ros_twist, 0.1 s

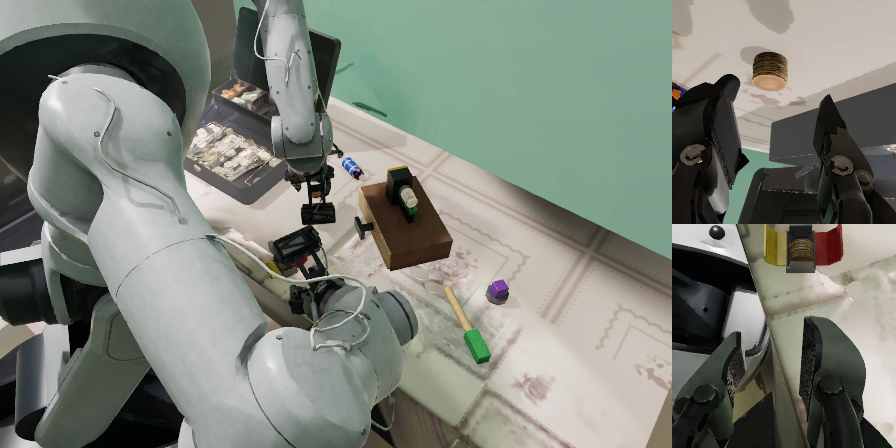R 202 -156 114, -16 80 -57, 98 19 0, 33. L 312 135 56, 17 40 -90, -96 29 -5, 41. Camera 70 -662 844, 24 63 -74, 93 -36 0

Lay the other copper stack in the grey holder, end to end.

right_twist: {linear: {x: 0.000, y: 0.000, z: 0.000}, angular: {x: 0.00, y: 0.00, z: 0.00}}
right_gripper: {position: 0.034}
left_twist: {linear: {x: 0.035, y: 0.040, z: -0.004}, angular: {x: 0.42, y: 0.04, z: -0.08}}
left_gripper: {position: 0.043}
